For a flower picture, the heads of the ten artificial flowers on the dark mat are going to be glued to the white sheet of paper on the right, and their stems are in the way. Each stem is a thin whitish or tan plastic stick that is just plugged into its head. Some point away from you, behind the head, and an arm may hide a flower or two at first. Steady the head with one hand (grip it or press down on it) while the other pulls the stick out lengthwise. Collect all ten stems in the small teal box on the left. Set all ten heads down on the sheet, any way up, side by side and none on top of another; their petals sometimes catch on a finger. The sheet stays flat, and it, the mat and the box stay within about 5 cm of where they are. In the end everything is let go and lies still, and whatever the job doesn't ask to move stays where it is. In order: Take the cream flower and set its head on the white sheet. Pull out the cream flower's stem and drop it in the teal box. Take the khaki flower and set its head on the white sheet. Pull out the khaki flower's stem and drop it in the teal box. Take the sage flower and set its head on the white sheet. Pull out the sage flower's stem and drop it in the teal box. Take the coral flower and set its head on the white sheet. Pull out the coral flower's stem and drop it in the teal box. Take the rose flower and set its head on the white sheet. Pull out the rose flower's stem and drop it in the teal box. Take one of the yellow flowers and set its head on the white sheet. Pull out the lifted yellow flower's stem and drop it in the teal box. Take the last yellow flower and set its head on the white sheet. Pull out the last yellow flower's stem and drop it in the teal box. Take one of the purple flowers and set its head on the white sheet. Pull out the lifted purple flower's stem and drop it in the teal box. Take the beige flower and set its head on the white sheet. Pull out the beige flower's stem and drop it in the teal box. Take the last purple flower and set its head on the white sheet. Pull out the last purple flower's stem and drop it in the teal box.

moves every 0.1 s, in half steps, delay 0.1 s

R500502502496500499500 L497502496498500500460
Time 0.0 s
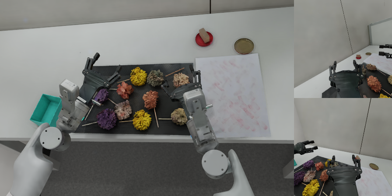C561 R490667354472493596596494527071e525679212 L439661366554491584583522449071e366676241

R501506504491500498500 L495504495496500503460
R502514510476498493500 L484516483487500509470
R504524518461498487500 L476522472480500512489
R504524522452496485500 L470526463474502515500
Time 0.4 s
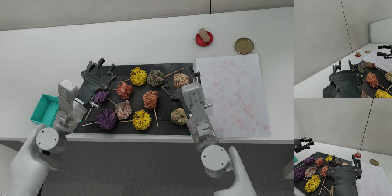C561 R490673356472513595595495529071e527678217 L437664364554501584582522448029e362675239

R503528524448496484500 L467530458471502516500
R503532526446494482500 L462530454471500518500
R502540528444494483500 L462530452471502518500
R505534527454496485500 L462528454471502518500
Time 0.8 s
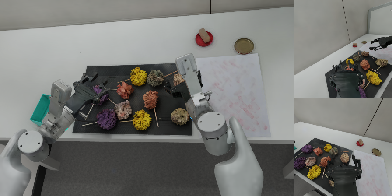C561 R492683359473555579594497534071e530673233 L430670355553526581579520442028e354672235

R501526524463498489500 L460530455471500518500
R497522517472498491500 L464528454471500518500
R496516513480498494500 L462530454469502518500
R498514509485498495500 L466524460473502516500
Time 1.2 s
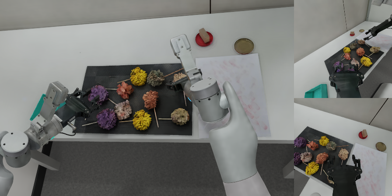C561 R491688362475571565593499536071e530667247 L423677346549547573577516438028e348668234

R506514509487498494500 L467518466476500515500
R510508508493500493500 L479512476485500509500
R507504505495500497500 L487504488493500505500
R504502501 L495502495e487486507
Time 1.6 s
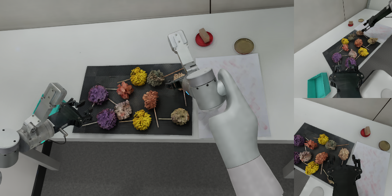C561 R491691363476577559593500537071e534660252 L418681340545561565575514435028e345665235

R504498501 Le489488506
hold
hold
hold
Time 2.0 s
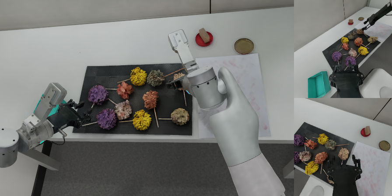C561 R492691364476578558593500537071e535659253 L417681340544562564575514435028e343663236

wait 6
R500506502
R501514504
R498536509
R497554515
R493562514e502492508
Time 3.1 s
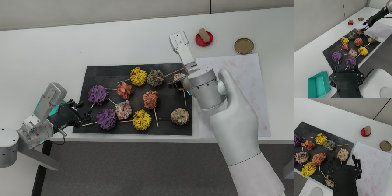C561 R492695365477577559593500537071e535659253 L417681340544562564575514435028e343663236

R489560514e500490510
R498540513
R497522505
R495506503
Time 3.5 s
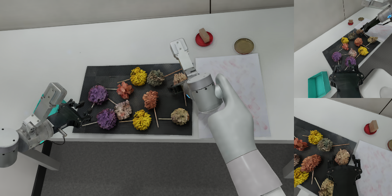C561 R491706368477578558593500537071e535658255 L417681340544562564575514435028e343663236

R496502501
R494500501
R494500501
R496500499
R496500501
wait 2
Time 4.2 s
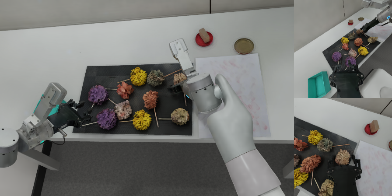C561 R491706368477578558593500537071e534658255 L417681340544562564575514435028e343663236

hold
hold
R500500498500500498460
R500500498500500498460
R500500500500500500460 L504500499
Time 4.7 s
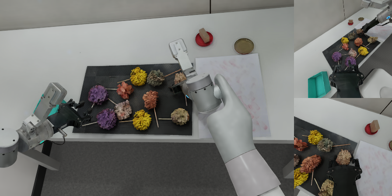C561 R490706368477578558593500537051e534658255 L417681340544562564575514435028e343663236

R500500500500500500460 L506500499502500498500
R500492500500500500460 L519498494507502495500e494496489
R500486500500500500460 L531500490511500494500e494500481
R502458502e516482507 L535504483513500493500
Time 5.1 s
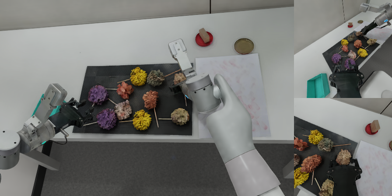C561 R490705368477578558593500538051e535658255 L420679340546557568575515436028e343664234

R502436502e521474512 L543502481514502489500
R503432504502504500490 L543504481514502489500
R496442499501506504490 L543504481514500489500
R482458491494512513490 L543504481514500489500
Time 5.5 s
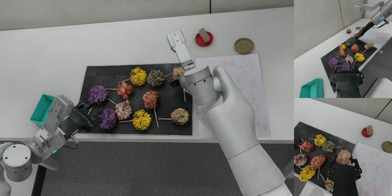C561 R490695367477578558593500536051e536656256 L428678337550546574576518438028e344666230

R472474483492518520490e469524496 L543504481512502489500
R463482477489522525490e468526494 L543502481512502489500
R466484474488524523490 L544502483515500491500
R458480474487526527490 L544504483515500491500
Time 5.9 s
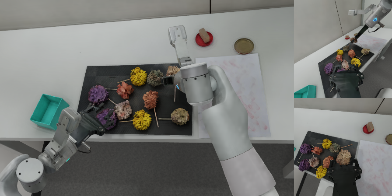C561 R485689364475579557596515521051e529660256 L436677335553533578577519439028e348669226

R453480471486530531490 L542506484512502489500
R448474465485534536490 L540506484512500489500
R441472461482538540490e458524484 L540506484514500489500
R446476464483534536490e494510489 L540508484513502491500
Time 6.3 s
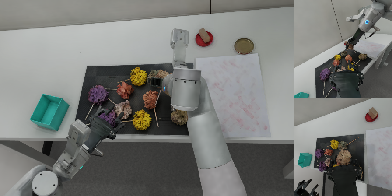C561 R472683356467578554590544491051e515668253 L446675331556517581579521442028e352672223

R463482469485528525490 L536510487511500492500
R474488481491518518490 L525506491505500495500
R490496490497508507490 L513510493502500498500
R497500495e525494501 L504506499
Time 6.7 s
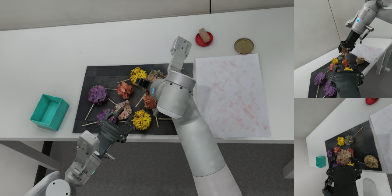C561 R467680352465577554581554476051e515669252 L451675330556510582579521443028e355674221

Re523492502 L502508500
R506498501 L500506500
L500506500
L500506500
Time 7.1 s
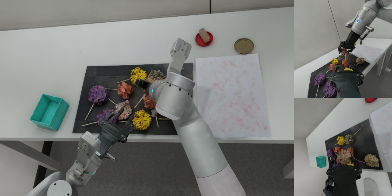C561 R467680352465577553581554475051e517669252 L451675330556510582579521443028e356674221

L500504498
hold
hold
hold
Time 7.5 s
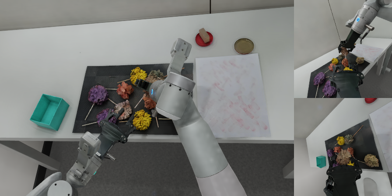C561 R467680352465577553581554475051e517668252 L451676330556510582579521443028e356675221

hold
L505502505
L510502508498502500500
L518504519
L524506526
L529506533
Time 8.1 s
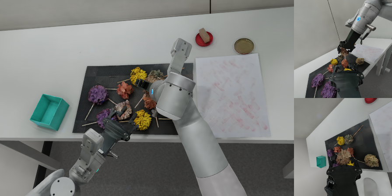C561 R467680352465577553581554475051e517668252 L454677332557510582579520442028e359676224

L528506539
L520504531
L512502520
L506502509
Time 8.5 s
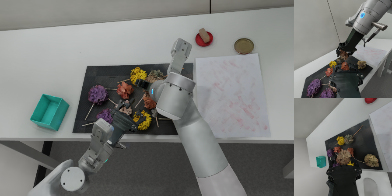C561 R467680352465577553581554475051e517668252 L458677338557510582579520442028e363678229

L501502506
L500504502
hold
hold
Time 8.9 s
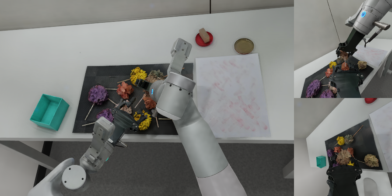C561 R467680352465577553581554475051e517668252 L459677338557510582579520442028e364678229

L500502502498502500471
L500502502498502500471
Re534484506 L496500503500500500484
Re544480508
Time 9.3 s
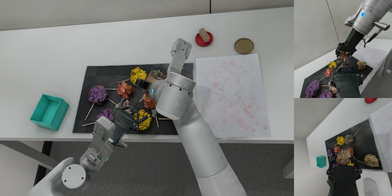C561 R467680352465577553580554475051e518668252 L459677338558511581579520441001e364678230

L495502495
L490502490
Re538478509 L479502476
Re549472509 L470504463
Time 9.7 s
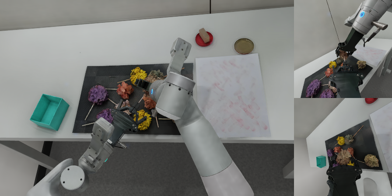C561 R466680352464577553580554475051e522666253 L457677336557511581578521442001e362677228

R507502503 L473502469
L484498479498500500500
R520506506499498496490e544470508 L462498495489502508500
R539508513500498492490e559460509 L438502508478504514500
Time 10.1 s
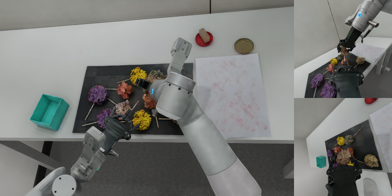C561 R467680352465577553581553476051e527663254 L452679332557514581578520441001e356675224

R576510526505498485490 L400496522468504525500
R589516529505494483490 L379492528462506532500
R602518533504496481490 L368484534464506534500
R600514533504496481490e551458500 L370486534463506532500
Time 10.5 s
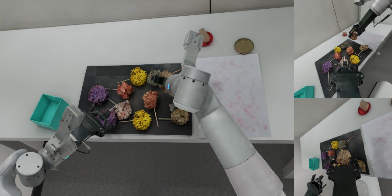C561 R484683358472579555588544482051e537656254 L429681336554550568571517431001e343663232

R600516531504496479490e549458498 L376488535465506531500
R604514532506496478490 L385488535467504529500
R602514533506496480490 L396492531471504526500
R604514532504496481490 L403494527472504524500
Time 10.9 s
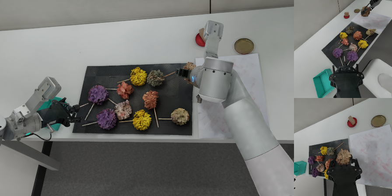C561 R500685364480580557594532488051e543651254 L408682341545573551565512425001e334649243

R604514532504496481490 L411496524472502524500
R604512532506496480490 L415494523474502524500
R604512530506496480490 L419494522476504521500e498424549
R604512530504496481490 L417494523474502522500
